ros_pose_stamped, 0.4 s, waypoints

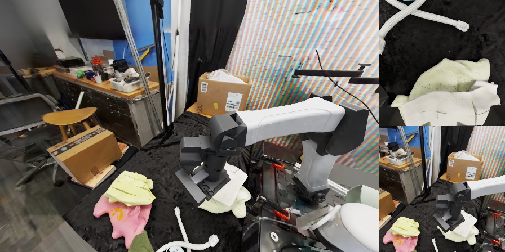R 294 206 139, 4 2 -100, 97 -26 4, 36. Camera 233 469 548, 46 -68 -57, -81 -58 4
pose: {position: {x: 0.2936, y: 0.2059, z: 0.1393}, orientation: {x: 0.792, y: 0.610, z: 0.023, w: 0.006}}
gripper: {position: 0.0356}

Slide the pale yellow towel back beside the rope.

pose: {position: {x: 0.3193, y: 0.2262, z: 0.1274}, orientation: {x: 0.738, y: 0.674, z: 0.036, w: 0.012}}
gripper: {position: 0.0359}
